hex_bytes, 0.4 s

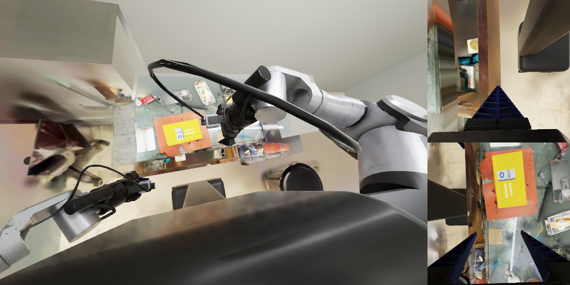R 100 501 165, -33 94 -6, -19 0 98, 103. L -224 675 -55, 37 90 23, 16 18 -97, 2. Camera 628, 16 96 21, 99 -17 0

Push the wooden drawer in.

8008008008008008000017E56B483E81C7F87FCD54
